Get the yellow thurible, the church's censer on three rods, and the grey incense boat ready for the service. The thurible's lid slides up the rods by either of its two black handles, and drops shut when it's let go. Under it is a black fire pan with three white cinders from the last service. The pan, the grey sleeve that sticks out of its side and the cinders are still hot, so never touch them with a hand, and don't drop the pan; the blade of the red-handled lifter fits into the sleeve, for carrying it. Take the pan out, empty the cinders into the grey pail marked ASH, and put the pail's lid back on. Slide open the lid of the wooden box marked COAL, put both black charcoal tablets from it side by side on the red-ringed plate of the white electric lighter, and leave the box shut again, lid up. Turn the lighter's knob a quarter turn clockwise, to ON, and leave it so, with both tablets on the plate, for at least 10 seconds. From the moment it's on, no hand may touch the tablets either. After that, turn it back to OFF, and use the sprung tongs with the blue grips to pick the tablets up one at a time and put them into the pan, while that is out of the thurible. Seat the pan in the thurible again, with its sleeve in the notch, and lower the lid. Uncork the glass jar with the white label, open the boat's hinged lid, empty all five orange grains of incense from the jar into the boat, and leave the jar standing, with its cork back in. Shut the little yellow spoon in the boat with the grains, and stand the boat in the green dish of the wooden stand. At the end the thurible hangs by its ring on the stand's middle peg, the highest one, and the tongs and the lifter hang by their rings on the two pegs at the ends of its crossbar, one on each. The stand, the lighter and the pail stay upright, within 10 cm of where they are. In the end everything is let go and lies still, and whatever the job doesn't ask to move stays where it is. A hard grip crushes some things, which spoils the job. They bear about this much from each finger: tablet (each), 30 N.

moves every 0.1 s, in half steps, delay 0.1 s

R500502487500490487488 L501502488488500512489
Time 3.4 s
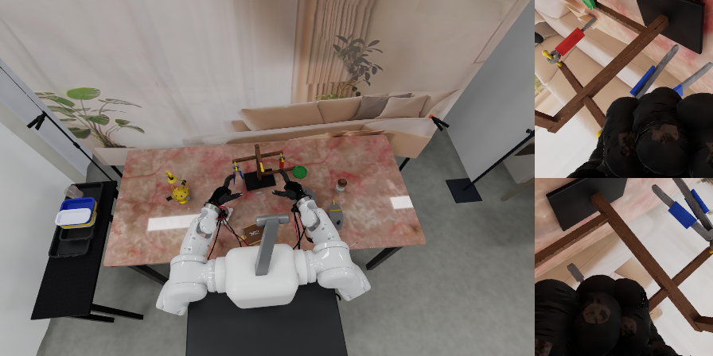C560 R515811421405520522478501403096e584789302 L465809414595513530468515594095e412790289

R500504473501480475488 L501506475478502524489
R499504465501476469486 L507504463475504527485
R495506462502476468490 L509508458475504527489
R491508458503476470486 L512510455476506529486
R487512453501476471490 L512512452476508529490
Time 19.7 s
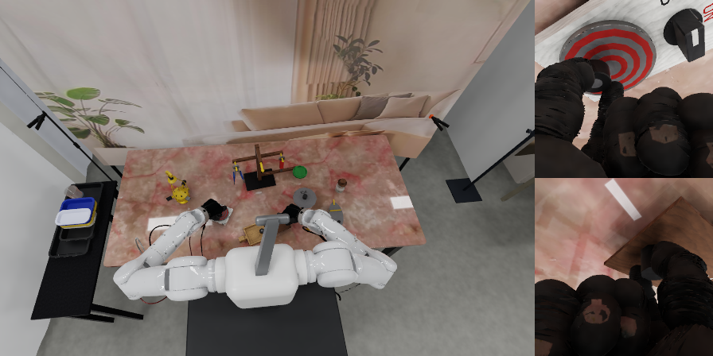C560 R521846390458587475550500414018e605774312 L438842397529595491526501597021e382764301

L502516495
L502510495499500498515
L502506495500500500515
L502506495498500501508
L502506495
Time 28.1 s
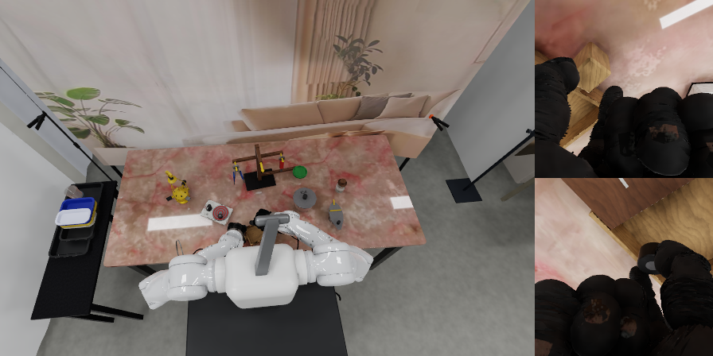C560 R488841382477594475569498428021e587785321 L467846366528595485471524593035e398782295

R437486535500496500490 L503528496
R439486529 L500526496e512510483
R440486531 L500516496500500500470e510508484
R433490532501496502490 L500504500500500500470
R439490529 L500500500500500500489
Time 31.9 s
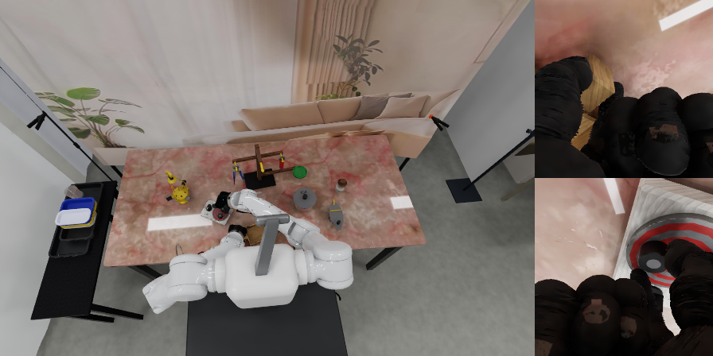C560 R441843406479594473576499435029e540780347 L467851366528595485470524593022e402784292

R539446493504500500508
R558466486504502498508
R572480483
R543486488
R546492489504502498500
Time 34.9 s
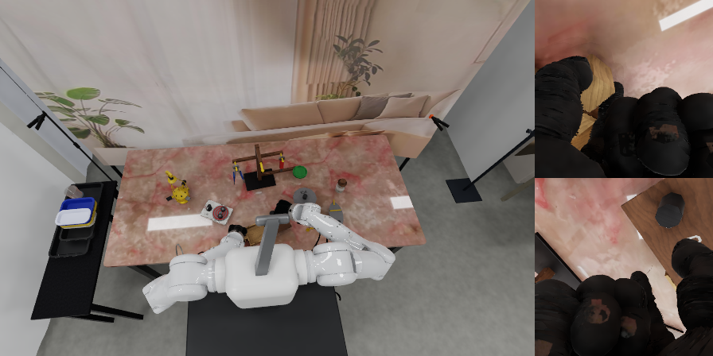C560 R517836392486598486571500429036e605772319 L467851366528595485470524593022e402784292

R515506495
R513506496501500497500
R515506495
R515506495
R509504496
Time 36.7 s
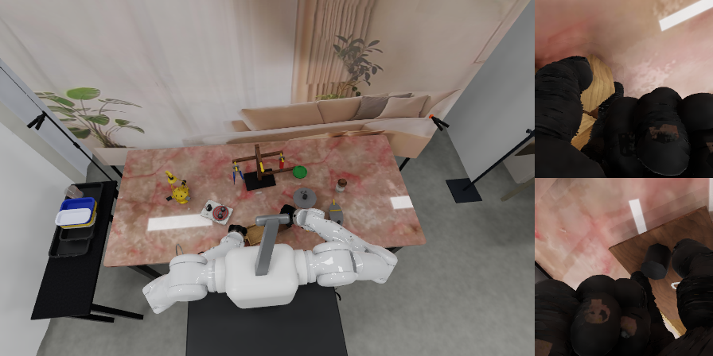C560 R522845390487598488570500429027e606772316 L467851366528595485470524593022e402784292

R497500499498500501493
R497500499500500500493
R497500499500500500493
R477500489
R457500480
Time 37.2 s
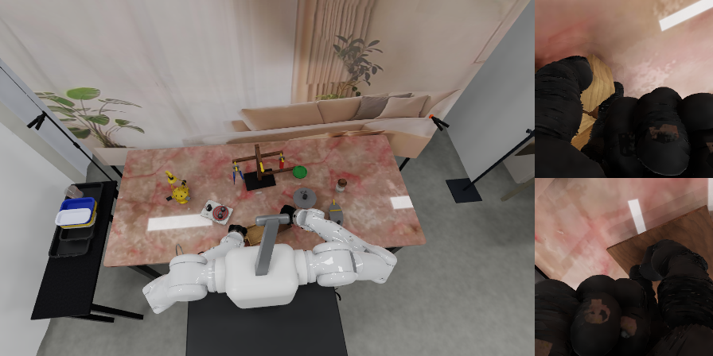C560 R522846390487598487570500428018e605773316 L467851366528595485470524593022e402784292

R443500474
R442500472
R442500472
R442500472
R462500481
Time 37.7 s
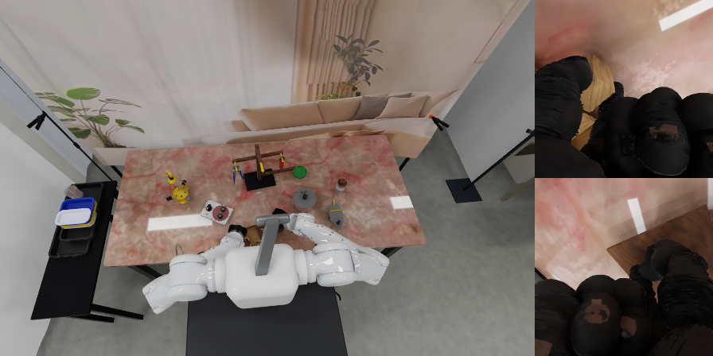C560 R510846385488598488570500428018e600778316 L467851366528595485470524593022e402784292

R467500482
R467500482
R464500480
R476500487
R479500488
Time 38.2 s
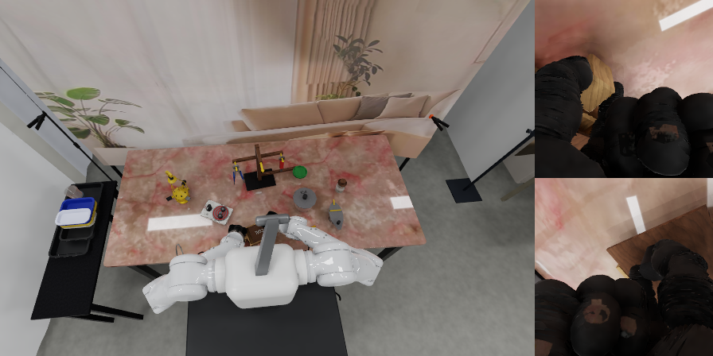C560 R502846382487598488570500428017e595781315 L467851366528595485470524593022e402784292

R481500489
R481500489
R481500489
R481500489
R481500489
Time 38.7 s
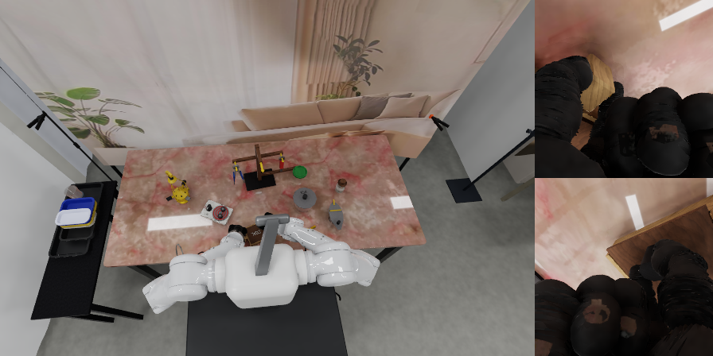C560 R498846380487598488570500428017e593783315 L467851366528595485470524593022e402784292

R484500490
R488500493
R489500492
R491500491
R491500491
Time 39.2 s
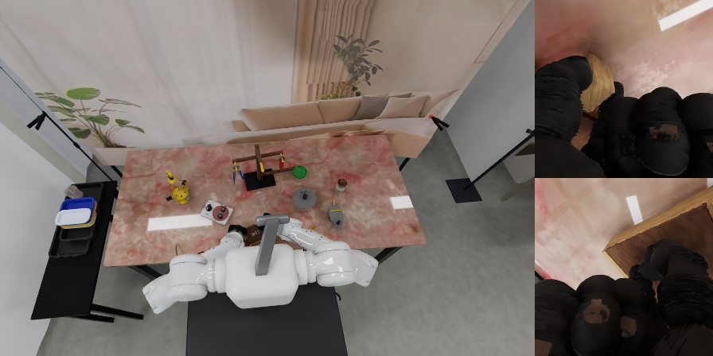C560 R497846380488598488569500428017e592783315 L467851366528595485470524593022e401784292

R491500491
R491500491
R491500491
R491500491
R491500491499498503526 L503500501499500498520
R491500491499498503526 L503500501499500498520
R492500493498498501516 L500500500500500500512
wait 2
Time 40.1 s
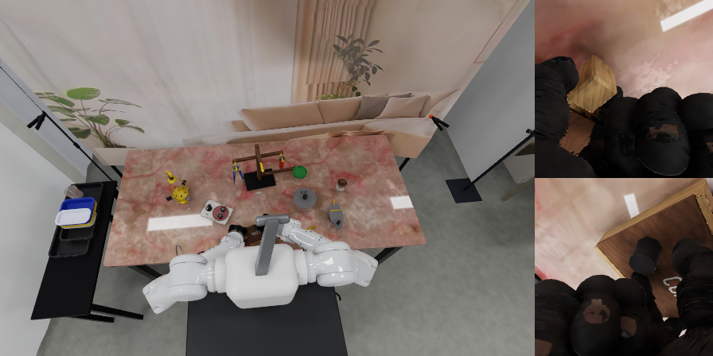C560 R496846379487598487570500429036e592783315 L468851366528595484471524592035e401784292

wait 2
R504470505500502500500 L495470504501500502500
R510442506500504500500 L491440509504500503500
R539430530502516499500 L472428538509498509500
R563434548502526499500 L449434560510496517500
R568450550501528497500 L442450563510494517493
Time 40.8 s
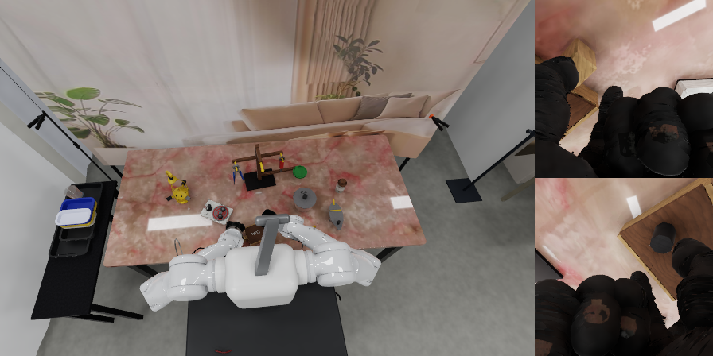C560 R500835382486598487564499424036e594782315 L463841369523596486468521592035e399782295

R563462543501524497500 L444464555507492514493
R558468539501522497500 L445474548503490512500
R538482524501512497500 L465482534503494507500
R538484524502512499500 L464486535502490508500
R550480531499518498500 L451490541498486510500
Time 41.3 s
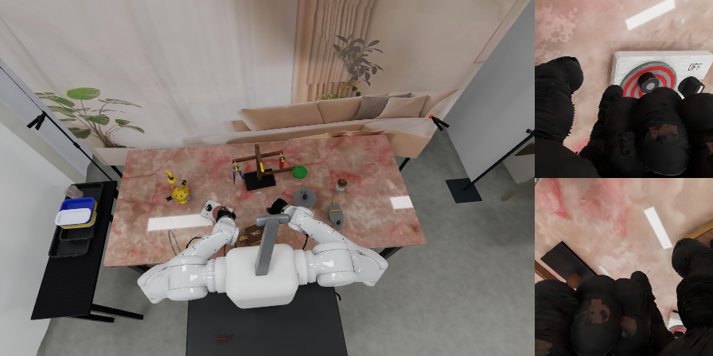C560 R513827391485598490550499413036e599778315 L451835380513599491460514591031e397780301

R565474542499522498500 L443486552499484512500
R540482528502514499500 L465488532501490506500
R542486528501514497500 L467492533499488507500
R550488531499518498500 L457498540495482509500
R565482544501522497500 L450494553496480511500
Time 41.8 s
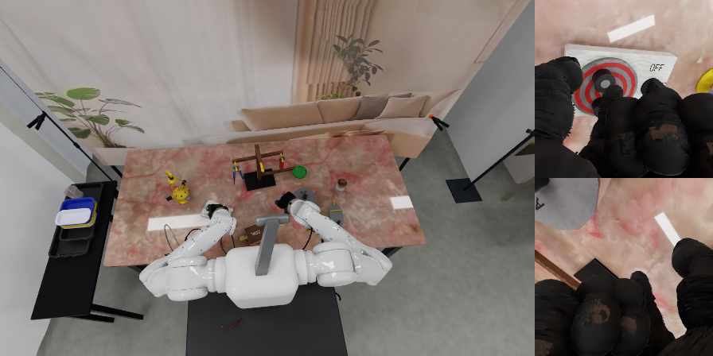C560 R524822398484598492537498407036e602776315 L440834388507599489448513585031e398780307

R542488528501514497500 L468494535496488506500
R543492530501514497500 L474498530496488506500
R553494537501520497500 L470502534493482508500
R566492546501524497500 L463502544493478508500
R542494528501514497500 L479500530495488504500
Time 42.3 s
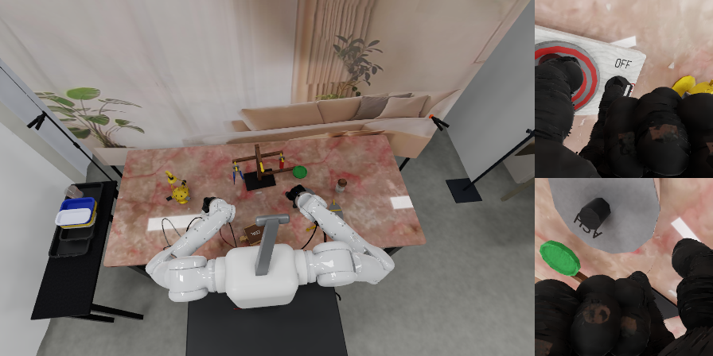C560 R536820407484599495522498403036e603775315 L431834397501599484435513575031e402781315

R541500529501514497500 L483500526495488504500
R543506530499516498500 L483504524494486505500
R546504531500518500500 L484504527494486505500
R537502527502514499500 L488504521495488504500e529506524
R530504521502512499500 L491502518495492504500e527506518
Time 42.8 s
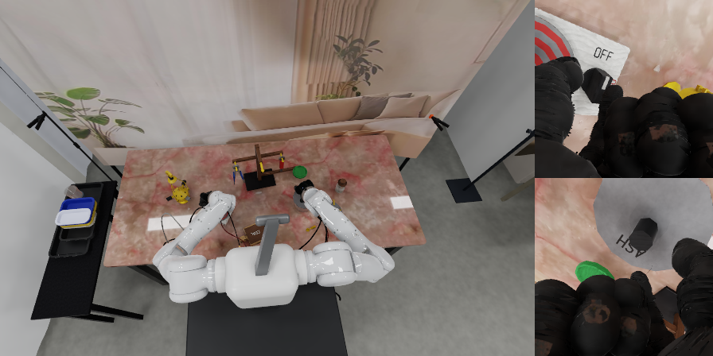C560 R546820414485599497509498400037e603774317 L426835402499598479426514566031e407781323

R517502512500506500500 L496502511
R507500505 L495502513496492502500
R502498504 L493502517496490502500
L493502519497490504500
L493502517495490504500
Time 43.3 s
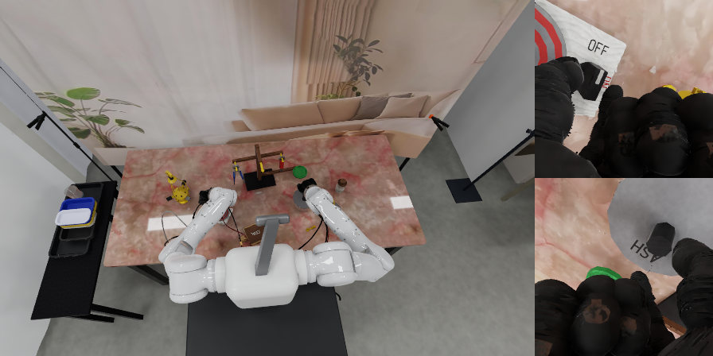C560 R549820416485599497506498400037e603774317 L424837405498597475422514560031e412781327

L496504515495492503500
L496502515495492503500
L495502513496492502500
L498500510e519504507
L500498504e511506499
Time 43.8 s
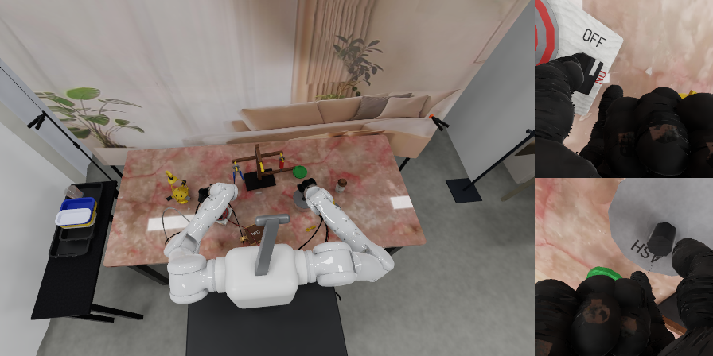C560 R549820416485599497506498400037e603774317 L422838408498596471417514554031e416780332

hold
hold
hold
L503512501500492500500
L503522501500484500500
L501520502498486501500
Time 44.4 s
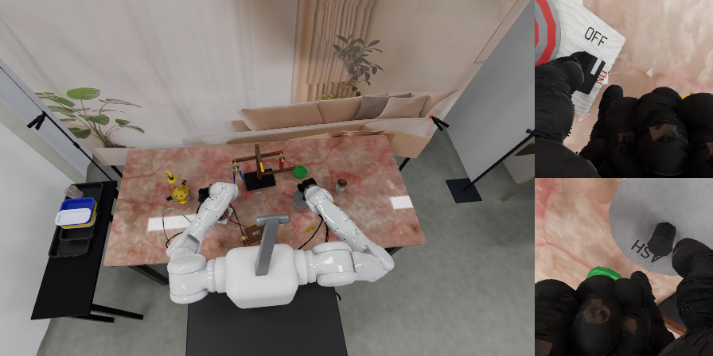C560 R549820416485599497506498400037e603774317 L423840408499596471415514551031e419781332

L499514503499488503500
L500512504501488502500
L502514504500490500500
L499512503500490500500e527508500
L499508503502492499500e526510499
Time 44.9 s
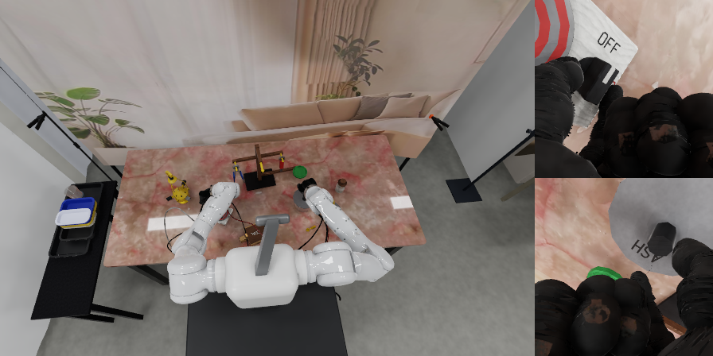C560 R549820416485599497506498400037e603774317 L422844409501596471410513541031e423781335

L505508497501496497470
L502504499500498500470
L500500500500500500493
L501498502500500500493
L501498502500500500493
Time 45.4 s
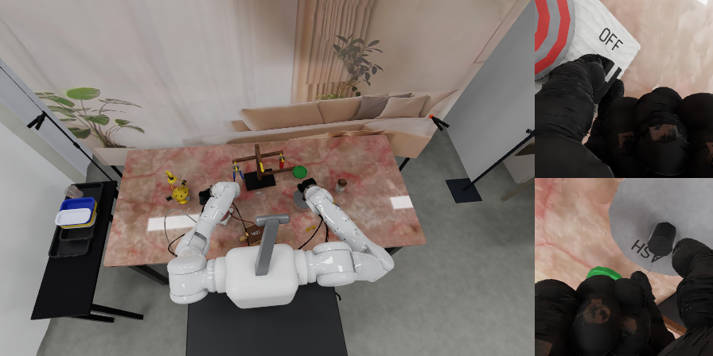C560 R549820416485599497506498400037e603774317 L423845409502596471409514539011e426783334

L501498502500516500493
L503498501500530500493
L503498501502536499493
L503498501502538499493
L500500500500538500493
L502500499501536502493
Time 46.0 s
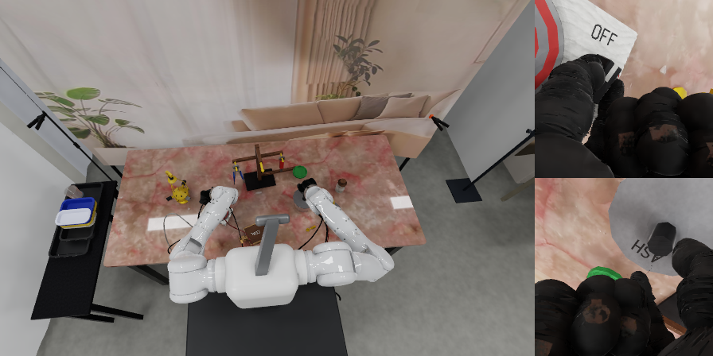C560 R549820416485599497506498400037e603774317 L423845409495596471423515562011e420784328

L500498500503536501493e474508464
L500498500502538499493
L501500497500536500493
L499498498501536502493
L499498498501538502493
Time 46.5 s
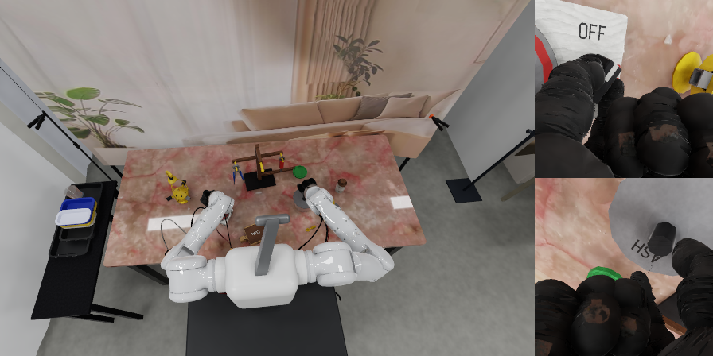C560 R549820416485599497506498400037e603774317 L423845409486596474447514583011e412785320

L499498498500538500493
L499498498500536500493
L499498498501536502493
L499500498503536501493
L499500498502536499493
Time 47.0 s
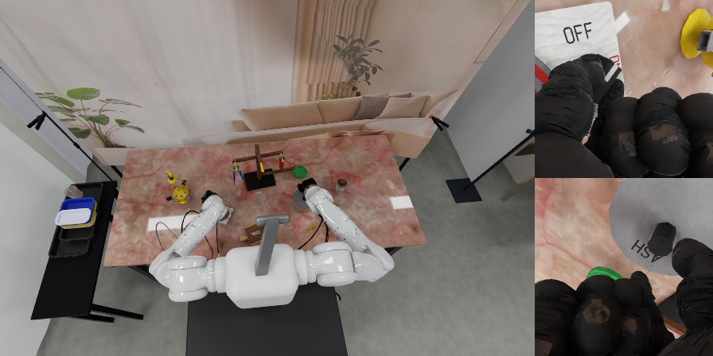C560 R549820416485599497506498400037e603774317 L423845409478596481477514596011e403782315

L498500496500536500493
L496500497501536502493
L496500497501538502493
L496500497498538501493
L496500497498536501493
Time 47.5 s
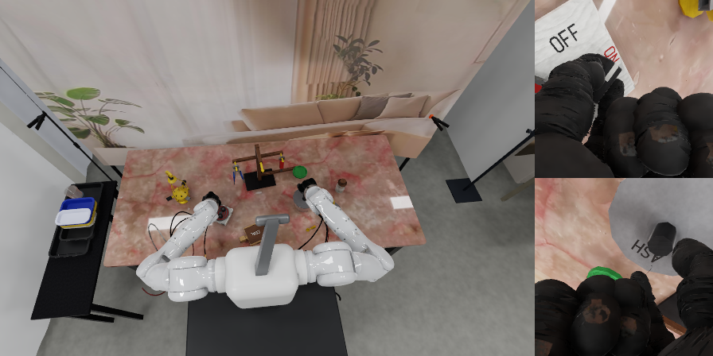C560 R549820416485599497506498400037e603774317 L423845408473596490510514599011e394776310

L496500497501536502493
L496500497501536502493
L496500497500536500493
L497500499498520501523
L496500500499504503523
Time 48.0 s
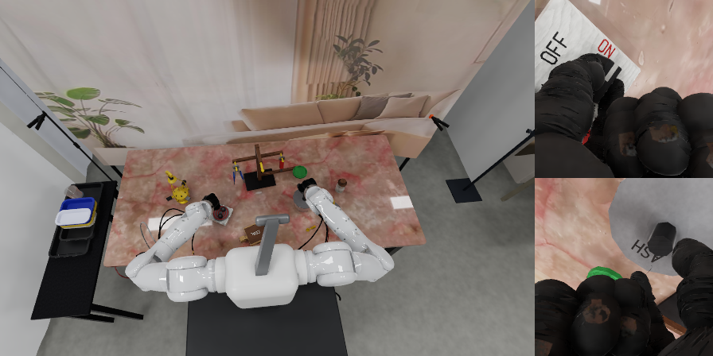C560 R549820416485599497506498400037e603774317 L423845408472596498540513591011e388770309

L497500499501500502515
hold
hold
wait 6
R500512500
R502522499
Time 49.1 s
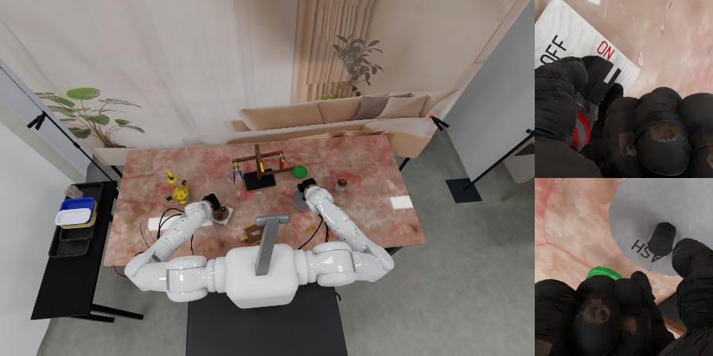C560 R549821416485599498506498400037e603775317 L423845408471596499540514590027e388769309

R501530497
R500532496
R498532496
R498532496
R498522496
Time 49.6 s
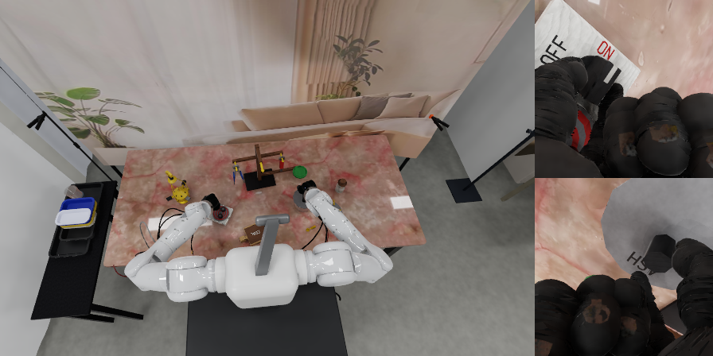C560 R549827417485599498506499400037e602776316 L423845408471596499540514590027e388769309

R500510496500502500469
R499504498500500500469
R498502496500500500490
R498504496498500501494
R498504496498500501494
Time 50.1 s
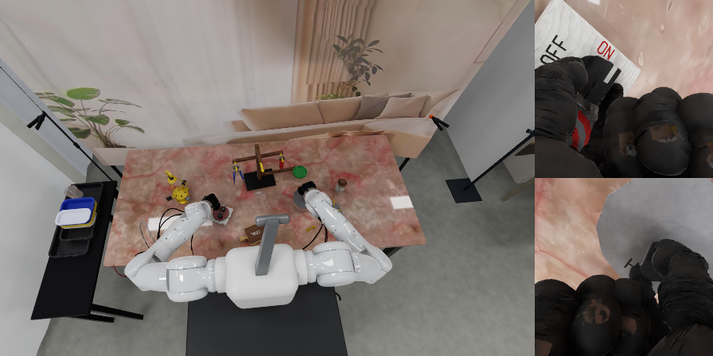C560 R549828416485599498505499400018e601776316 L423845408471596499540514590027e388769309

R499502498500500500494
R499480498
R499458498
R502462504
R503480507
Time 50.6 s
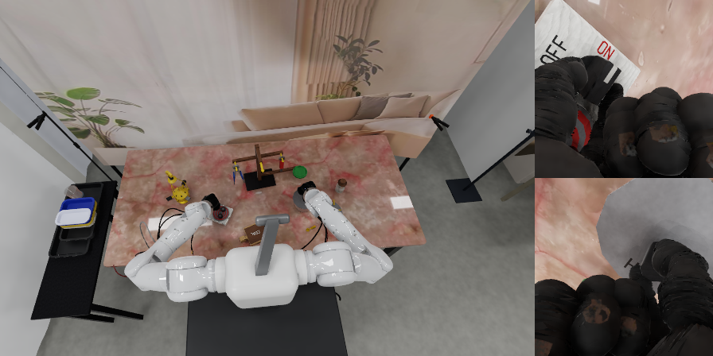C560 R549825415485599497505498400018e602776316 L423845408471596499540514590027e388769309

R502494504
R502494504
R502494504
R502494504
R502496504
R502496504
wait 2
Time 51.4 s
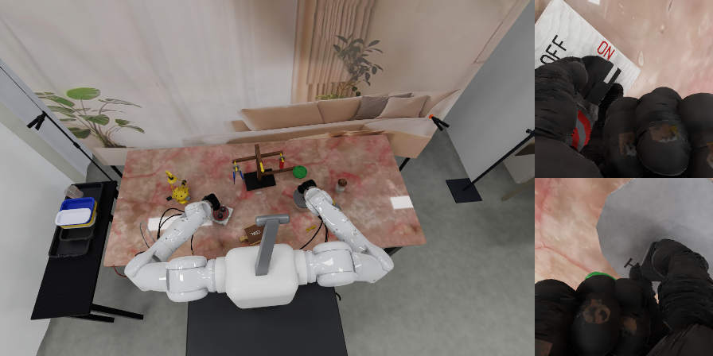C560 R549823416485599498505499400018e602775317 L423845408471596499540514590027e388769309

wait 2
R517496523500504500490
R536494547500508500490
R544490559500512500490
R543488557500512500490
R545488556500510500490
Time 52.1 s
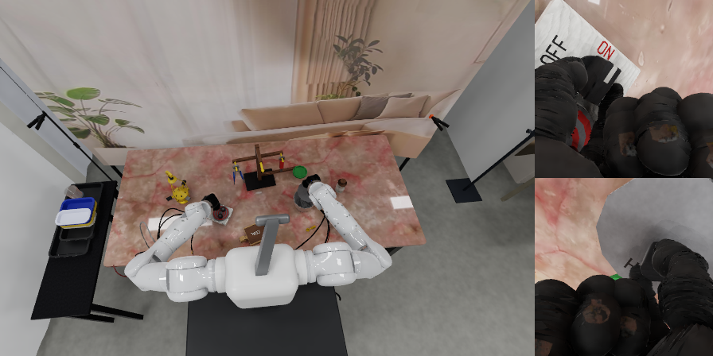C560 R556822424485599498500498400018e601775321 L423845408471596499540514590027e388769309

R545488556500510500490
R545496556501512502490
R545504556501512502490
R543508553500512500490
R531530543500514500490
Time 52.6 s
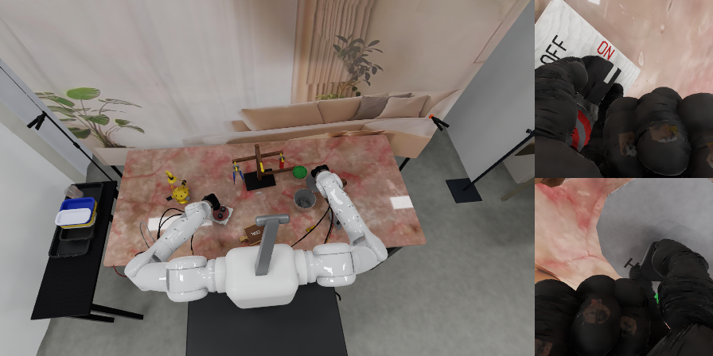C560 R568822438485599499490498401018e598775328 L423845408471596499540514590027e388769309

R520554533500514500490
R509562520498512501490
R496564506498510501490
R488564497498508501490
R483562488498506501490
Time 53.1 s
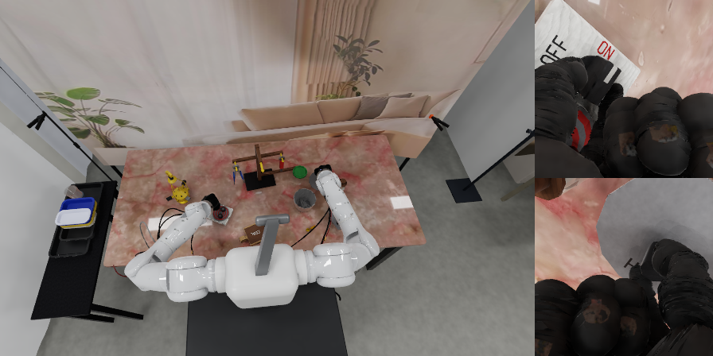C560 R572833444486599502479499402018e593777332 L423845408471596499540514590027e388769309

R488548488
R489540492
R493536495
R495532494
R495526494498502501490
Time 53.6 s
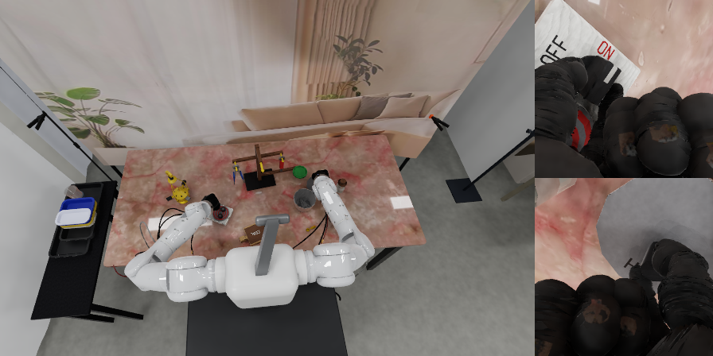C560 R570843443485599502477498403018e589780332 L423845408471596499540514590027e388769309

R495522494
R496520495
R496520497
R496520497
R496516497
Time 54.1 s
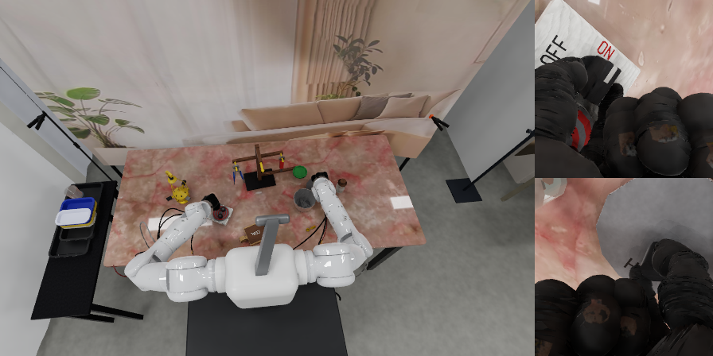C560 R570847442485599501477498403018e588781332 L423845408471596499540514590027e388769309

R496510497500500500527
R496504500500500500527
R495504498500500500516
R496504497
R496504497
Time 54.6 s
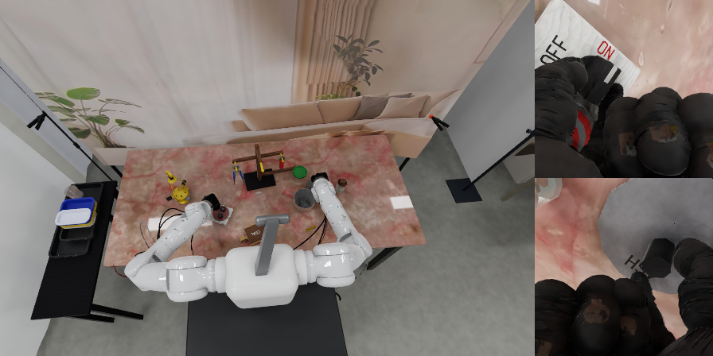C560 R570848442485599502476498403038e587781332 L423845408471596499540514590027e388769309

R496504497
R496504497
R499504498
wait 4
R500470500500498500500
R498440501501496497500
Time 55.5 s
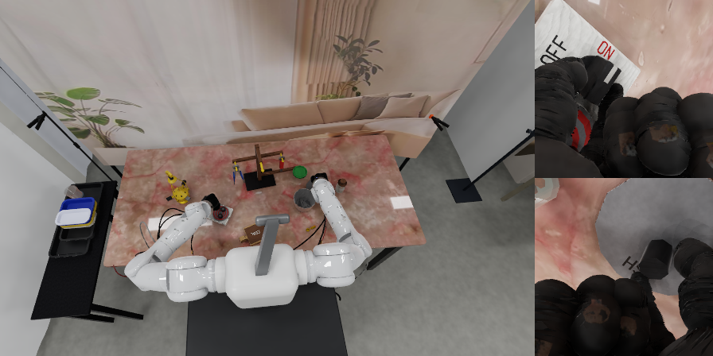C560 R569848442485599501477497403038e588781332 L423845408471596499540514590027e388769309

R497434508509488491500
R491448509515478486500
R486464502518472482500
R482468500518472482500
R478472500517472481500
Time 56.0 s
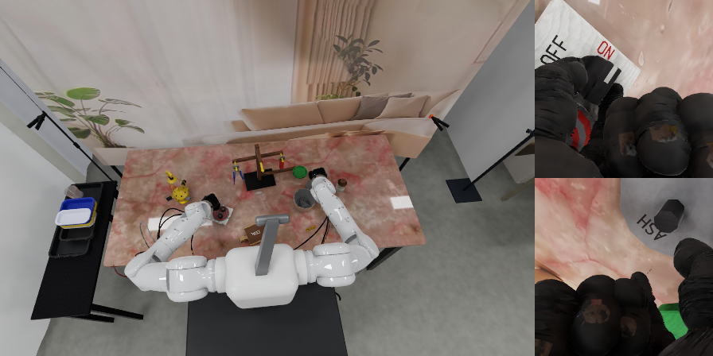C560 R566835444494599510493510401038e593778330 L423845408471596499540514590027e388769309

R473474500517470481500
R470476497518470482500
R470476497517470481500
R467478496517470481500
R465478497517470481500
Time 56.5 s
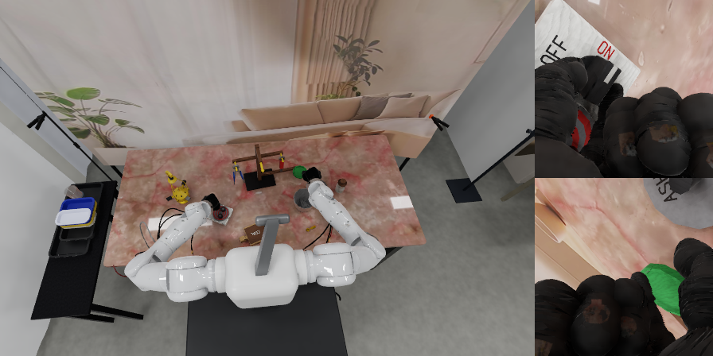C560 R559829444506596527522526406038e598775327 L423845408471596499540514590027e388769309

R464482495517472481500
R463482496518472482500
R461482497518472482500
R462482498517472481500
R460482499518472482500
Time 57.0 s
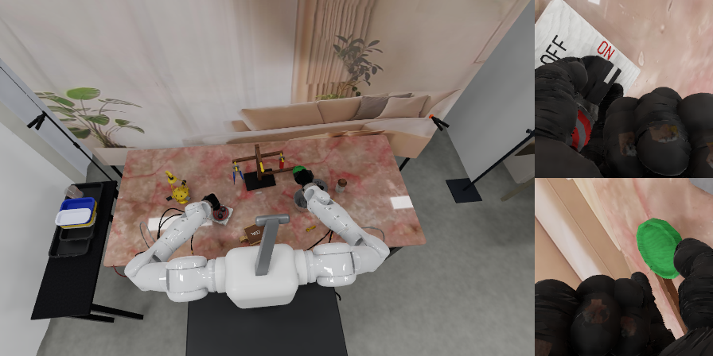C560 R549824443512588545550534420038e601773327 L423845408471596499540514590027e388769309

R462480498518472482500
R462484498517472481500
R462484500518472482500
R462486500518470482500
R467488500519472480500
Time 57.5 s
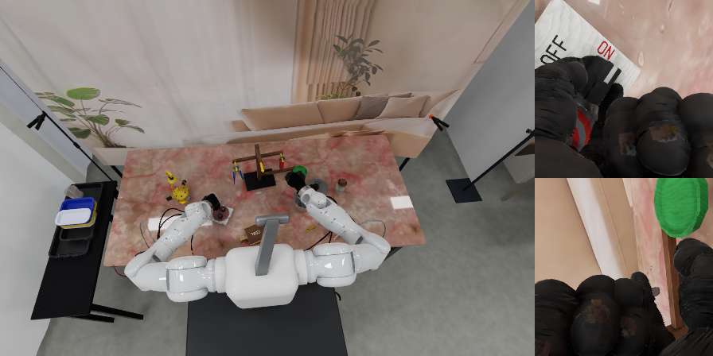C560 R537820442511577562574535443038e602771329 L423845408471596499540514590027e388769309

R469486504520472482500
R469488504518472482500
R474490506517474481500
R473490504518474482500
R476490505520472482500
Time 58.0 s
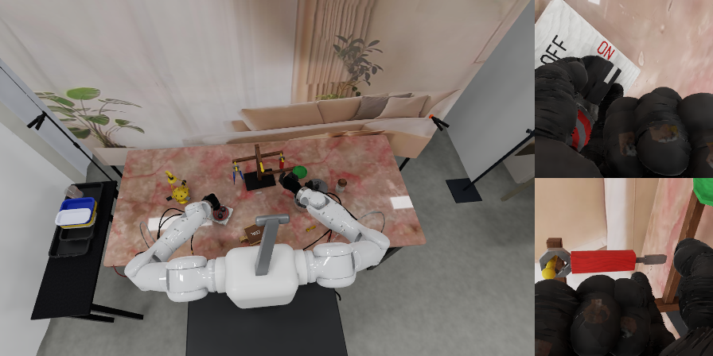C560 R528818441505564577591528470038e602770332 L423845408471596499540514590027e388769309

R479490508518474482500
R488492508510486489500
R489492510511484490500
R486494507514480487500
R491494509512484488500
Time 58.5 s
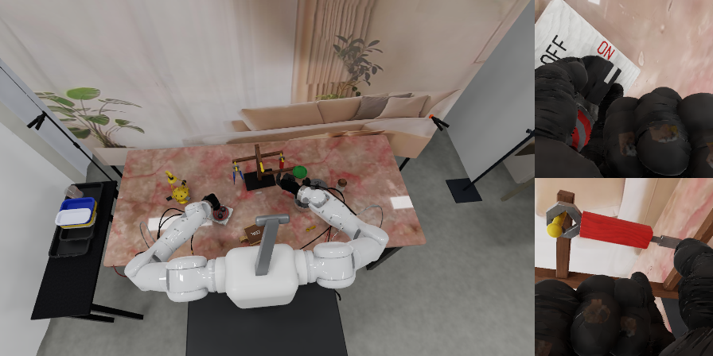C560 R523817442496553584598518493038e601768336 L423845408471596499540514590027e388769309

R489492510514480487500
R490492511517474485500
R497494512511486490500
R501494515513486489500
R497494512516476483500
